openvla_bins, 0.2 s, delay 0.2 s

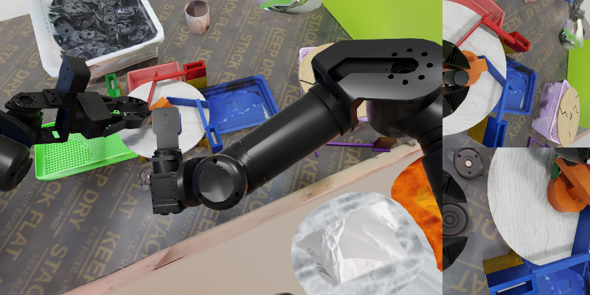R -89 59 689, -4 3 100, 99 -11 5, 43. L -176 -82 673, 69 -14 71, 53 76 -37, 21. Camera 705, 0 -44 -90

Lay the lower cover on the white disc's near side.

122 109 134 128 110 93 0 128 128 128 128 128 128 0
